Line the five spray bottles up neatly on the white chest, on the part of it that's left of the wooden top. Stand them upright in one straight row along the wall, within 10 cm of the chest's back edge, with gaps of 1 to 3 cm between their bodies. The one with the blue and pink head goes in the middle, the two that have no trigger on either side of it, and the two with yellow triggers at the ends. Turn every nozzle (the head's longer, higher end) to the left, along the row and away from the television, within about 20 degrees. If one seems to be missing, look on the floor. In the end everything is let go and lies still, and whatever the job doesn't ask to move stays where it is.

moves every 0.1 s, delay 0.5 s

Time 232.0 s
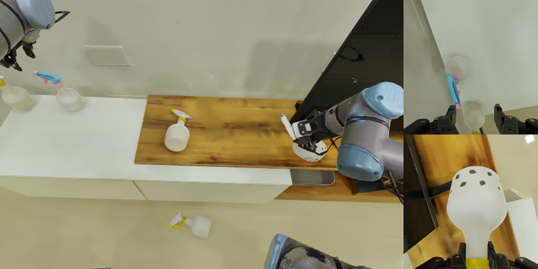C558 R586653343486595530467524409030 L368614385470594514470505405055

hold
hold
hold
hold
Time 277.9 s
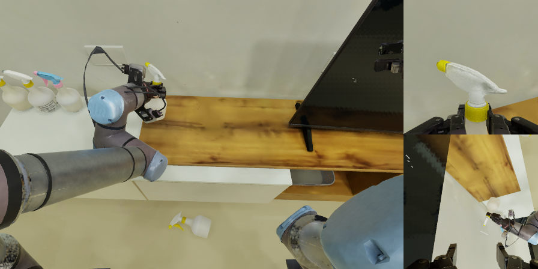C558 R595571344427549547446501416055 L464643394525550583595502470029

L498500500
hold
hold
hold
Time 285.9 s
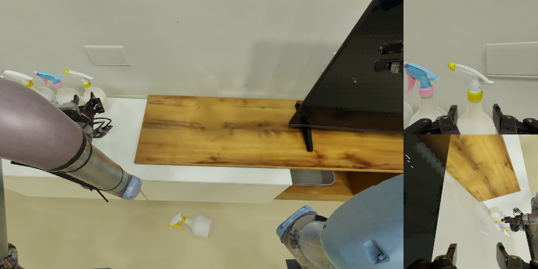C558 R595571344427549547446501416055 L398651385475517595597501526051

L541456474503494476500
L542455474503494475500
L542455473503494475500
L532466479503496481500
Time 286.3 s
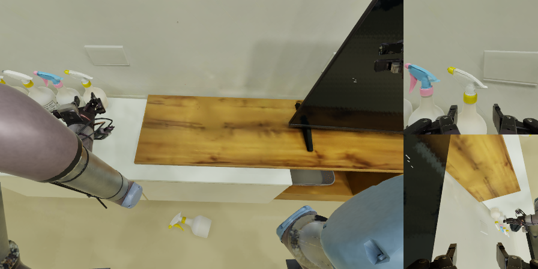C558 R595571344427549547446501416055 L403645380474518595596491528051

L521477485502497487500
L512487491501498493500
L506494496501499497500
L503497498
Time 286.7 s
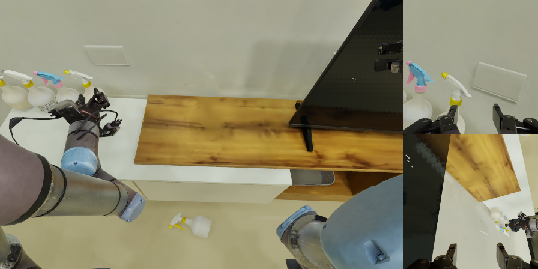C558 R595571344427549547446501416055 L412635375474521594591473531051

L502499499
hold
hold
hold
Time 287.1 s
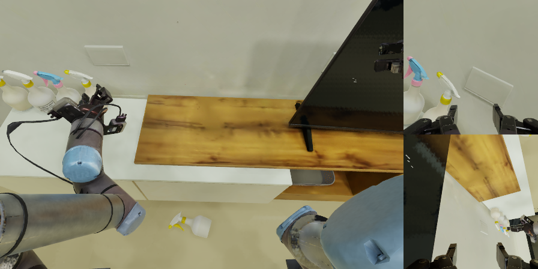C558 R595571344427549547446501416055 L418629371474523594586460534051

hold
hold
hold
hold
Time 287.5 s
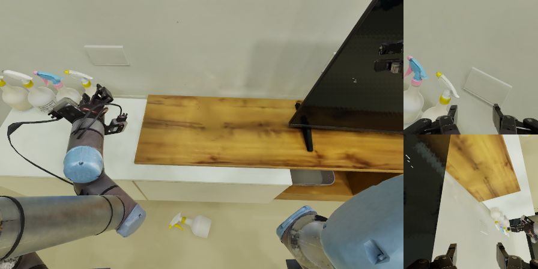C558 R595571344427549547446501416055 L419628371474522594585460534051

L506504501500502498500
L525511502500506494500
L553523501500512487500
L588537497499519479500
L622552489497526471500
L604544488497522476500
L624553475493526471500
L592539478494520478500
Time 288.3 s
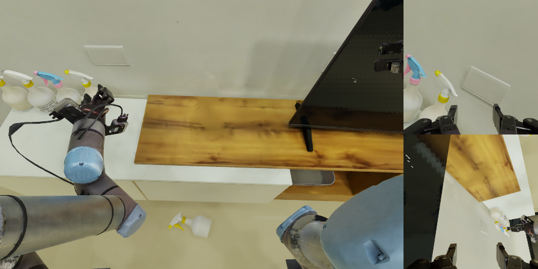C558 R595571344427549547446501416055 L421629371476523594585459532051

L614550461490525472500
L633559440485530467500
L610550447487525473500
L623557425481529469500
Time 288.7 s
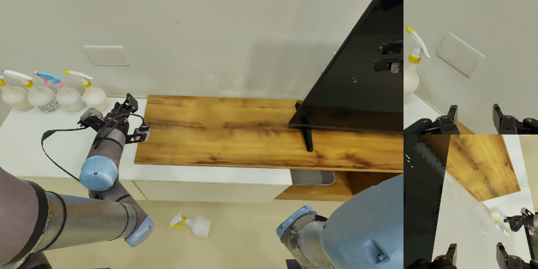C558 R595571344427549547446501416055 L445639370498526596580443518051

L588542441485521478500
L598549420479525475500
L601553400474528474500
L580543415478523479500
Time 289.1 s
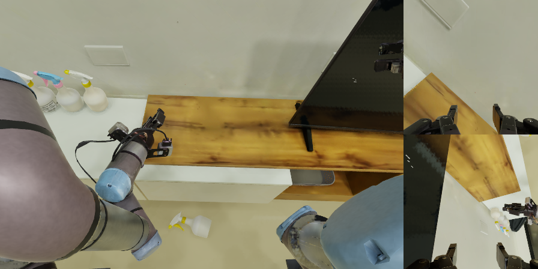C558 R595571344427549547446501416055 L476653360528531591565424506051

L579545401474525479500
L570544395472525482500
L552534416478519486500
L545532414477519488500
